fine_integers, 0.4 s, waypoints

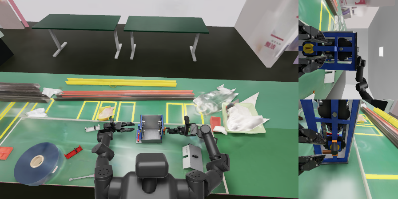R 499 -169 152, 24 71 -67, 3 -69 -72, 28. L 518 163 186, 6 -100 4, -100 -6 1, 38. Camera -105 0 1324, 64 2 -77, 4 -100 1
49926,-16887,15173,-23187,793,-2985,2802,51833,16276,18637,12332,-11451,12638,3826

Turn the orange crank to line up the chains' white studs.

49814,-17734,15851,-23011,-730,-3780,4280,51833,16276,18637,12332,-11451,12638,3958
